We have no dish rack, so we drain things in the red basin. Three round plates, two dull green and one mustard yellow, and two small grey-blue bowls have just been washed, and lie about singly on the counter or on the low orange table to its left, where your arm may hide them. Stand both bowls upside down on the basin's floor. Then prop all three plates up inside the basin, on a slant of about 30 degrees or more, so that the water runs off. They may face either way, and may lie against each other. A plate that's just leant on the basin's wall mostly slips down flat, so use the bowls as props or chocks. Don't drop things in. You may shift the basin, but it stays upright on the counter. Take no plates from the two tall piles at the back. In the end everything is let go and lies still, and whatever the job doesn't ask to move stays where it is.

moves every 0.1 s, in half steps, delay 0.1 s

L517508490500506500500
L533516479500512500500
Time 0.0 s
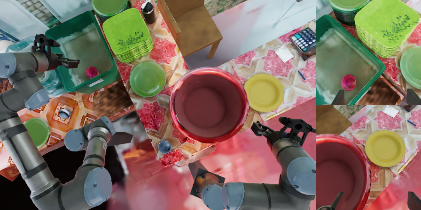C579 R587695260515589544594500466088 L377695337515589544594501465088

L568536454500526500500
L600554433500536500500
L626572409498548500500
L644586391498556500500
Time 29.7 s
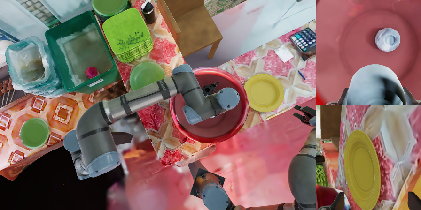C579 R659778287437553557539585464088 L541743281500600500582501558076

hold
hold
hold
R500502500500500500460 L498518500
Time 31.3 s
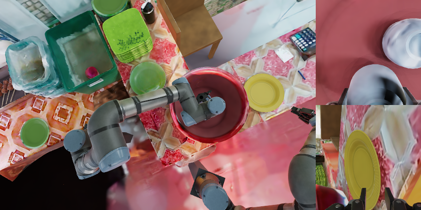C579 R659778287437553557539585464030 L540787282500600500582500558076

L496534503
L498520502
L498510502
L498506502
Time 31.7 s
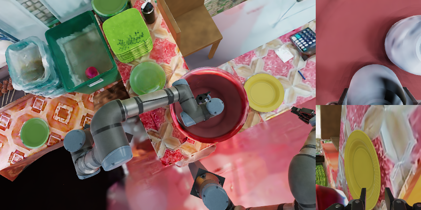C579 R659778287437553557539585464030 L540791282500600500582500558076

hold
hold
hold
hold
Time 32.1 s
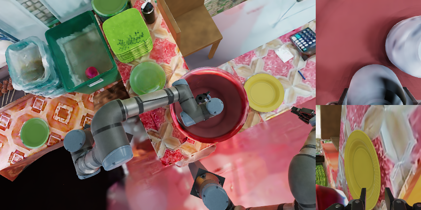C579 R659778287437553557539585464030 L539792282499600500582501558076

hold
L500496498
L500496500
L502496500
L502496500
L502496500502502500514
L502496500502502500512
L502476500500502500512
L502454498500500500512
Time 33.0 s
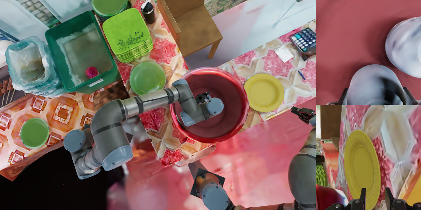C579 R659778287437553557539585464030 L539792282499600500582501558076

L500406498500500500512
L500364498
L496322501500502500500
L492294501
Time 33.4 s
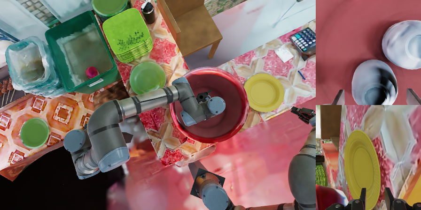C579 R659778287437553557539585464030 L540779282499600500582500557087

L465296513506518497500
L439308523512532496500
L400338534521550495500
L369366543528564496500
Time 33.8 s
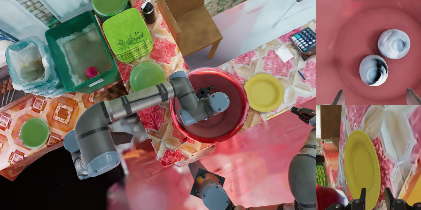C579 R659778287437553557539585464030 L535755284501600503587497550087

L343394545532572499500
L329410545535578501500
L316426540537580505500
L309438535540580508500
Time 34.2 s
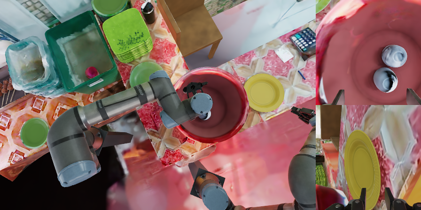C579 R659778287437553557539585464030 L519742288504599514597492525087

L309460533542582514500
L309480531545584518500
L321512536548588525500
L334538538551592531500
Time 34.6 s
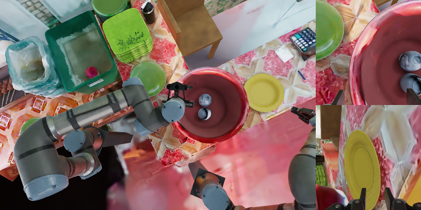C579 R659778287437553557539585464030 L497736293508595529599495489087

L352568541554592539500
L369590543557592546500
L387610542558590552500
L401622540559588558500
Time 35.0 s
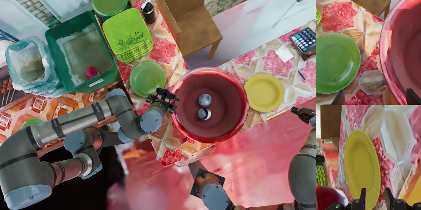C579 R659778287437553557539585464030 L479742298509588547587516453087

L410632533558584565500
L415638526558580568500
L411640515557576575500
L408638505558572579500
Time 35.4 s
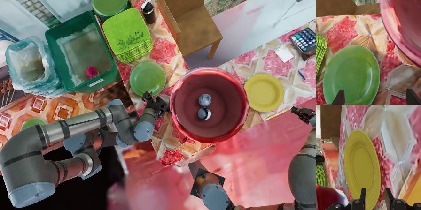C579 R659778287437553557539585464030 L468757303509576564558549435087

L398622492554564579500
L391606483551558578500
L398578480542544565500
L410556478534534554500
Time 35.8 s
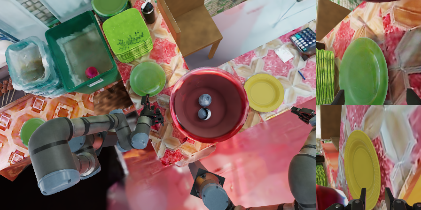C579 R659778287437553557539585464030 L458773303507562579519576438087

L435534483521522537500
L458520488513514522500
L475512493506506513500
L487508496503504506500
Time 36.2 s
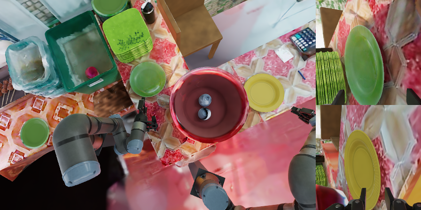C579 R659778287437553557539585464030 L449777301506553584499584446087

L493506497
L496506499
L498504498
L498504500
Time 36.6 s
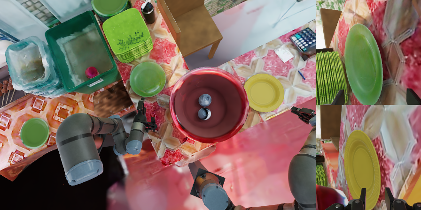C579 R659778287437553557539585464030 L448778301506553585497585447087

hold
hold
hold
hold
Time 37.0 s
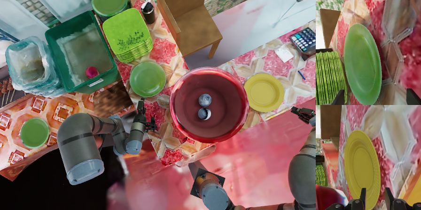C579 R659778287437553557539585464030 L448778300506553585496585447087

hold
R487516508 L500498500500498500460
R472530518 L500498500500498500460
R450554535 L504512514500500500460
R434572548 L506528527
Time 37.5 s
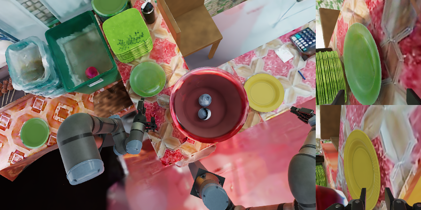C579 R657779288437553557539585464030 L448778301506553585496585447083

R430568550 L509554549500500500460
R434556550 L510574569500500500466
R440538545 L510570573500500500480
R447524542 L508558572500500500483
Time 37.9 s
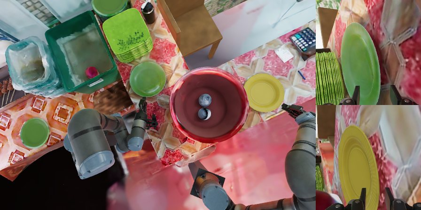C579 R649787295437553557539585464030 L449785307506553585497585447042

R462514532 L505540566500500500488
R475508522 L505526560
R486504512 L502514544
R493504505 L502508530
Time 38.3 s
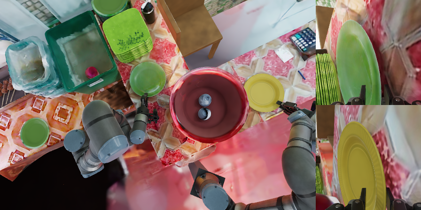C579 R645789298437553557539585464030 L450789314506553585497585447030

R496502503 L500504516
L501504508
L501502504
hold
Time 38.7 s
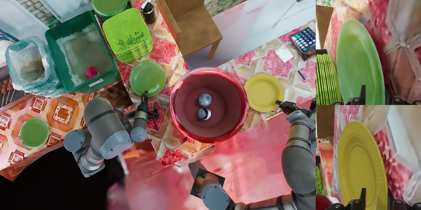C579 R644789299437553557539585464030 L450790317506553585497585447030

hold
hold
hold
R500500500500500500470 L500500500500500500470
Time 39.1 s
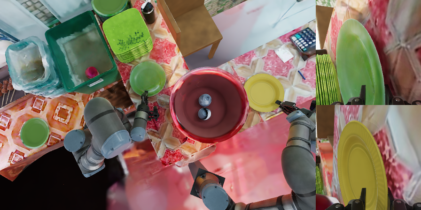C579 R644789299437553557539585464030 L450790317506553585497585447030

R500498500500500500470 L500500500500500500470
R500498500500500500470 L500500500500500500470
hold
R500498500500500500484 L500500500500500500479
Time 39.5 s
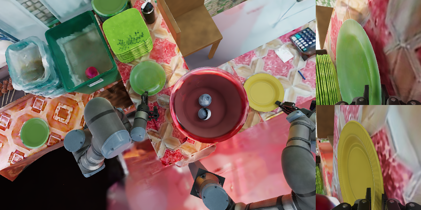C579 R644789299437553557539585464012 L450790317506553585497585447014

R500500500500500498493 L500500500500500500493
R500482500500500498493 L500484498500500500493
R500466500500500498493 L500466498500500500493
R500432500 L500432498
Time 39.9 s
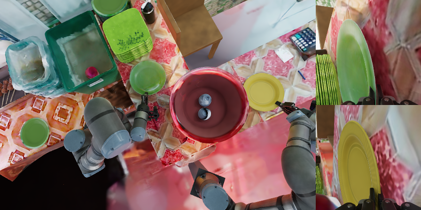C579 R644789299437553557539585464007 L450789317506553585497585447007

R500402500 L500402498
R500374500 L500374498
R500352502 L500354498500500500495
R500364502 L498364498
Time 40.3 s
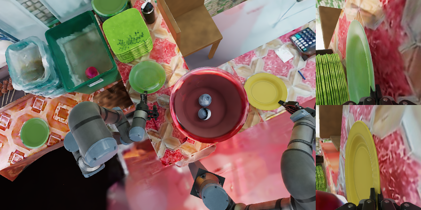C579 R644779298437553557539585464006 L450779317506553584497585447004

R498380500 L498382498
R498416500 L498418498
R498446500 L498448500
R500470502 L500470500
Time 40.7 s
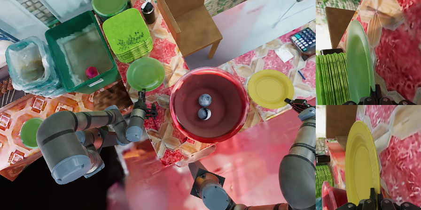C579 R644765298437553557539585464006 L450765317506553584496585447004

R500484502 L500484500
R500492502 L500492500
L500494500
hold
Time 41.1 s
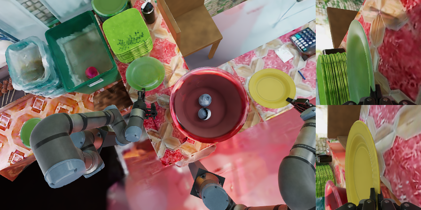C579 R644761298437553557540585464006 L450763317506553584496585447004

R500504500
R500504500
R500504500
R500506500
R500506500
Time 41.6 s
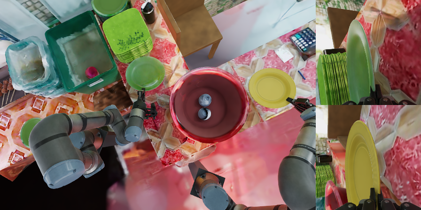C579 R644761299437553557540585464006 L450762317506553585497585447004

R500506500
R500504498
hold
hold
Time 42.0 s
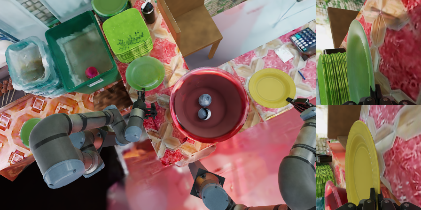C579 R644762299437553557540585464006 L450762317506553585497585447004

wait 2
R500474502500498500495 L502480502498502502496
R503450504500496498495 L507458503
R506404515496486484495 L528428512490516512496
R512364527492476471495 L548402522482530519496
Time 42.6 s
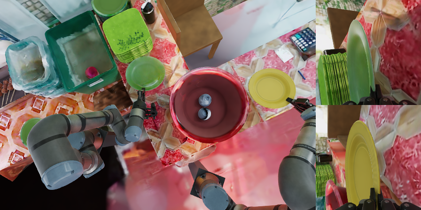C579 R644759299437554556540584464006 L451760317506554584495584446004

R506328527488462459495 L559374520474546528496
R498302527485454450495 L565350517466560533496
R465294513482446446495 L554330498465570535496
R436294503480442442495 L542318480464576533496
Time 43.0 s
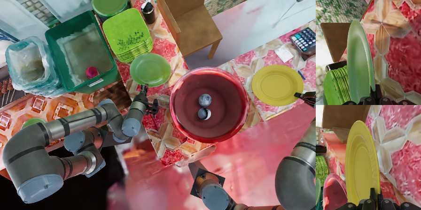C579 R645742302439565545556576467006 L457747320513563577478577441004

R390320491478438443495 L534320455464582533496
R356346484478438443495 L529326433464588533496
R323388477478440445495 L536346414463596536496
R302424472480442444495 L544366401461600536496
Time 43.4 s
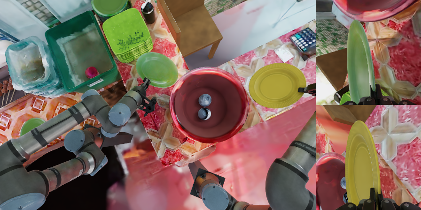C579 R631719301449583521581555479006 L463724315527578556443560444004

R297456464484444446495 L564400396459606536496
R300480456486448445495 L580426396457608536496
R334492457491456453495 L592460406456606534496
R365498461494464460495 L601486417456600531496
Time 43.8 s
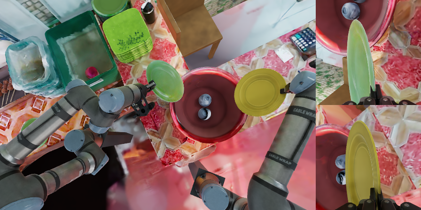C579 R610714298464593506593537494006 L470714304532589532418543463004

R411498472498476474495 L589500433463582523496
R447498481500486484495 L577508447468566519496
R472498490501492492495 L551508464479544511496
R487498496 L531506477487528506496
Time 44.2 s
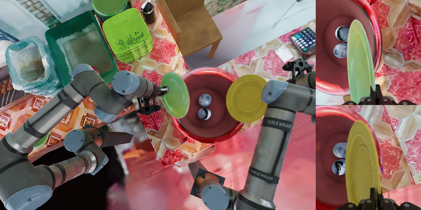C579 R597714294475597500597525505006 L481713296529596506405529490004

R494496499 L516502488492514503496
R498496500 L509500493496508501496
L503500495
hold
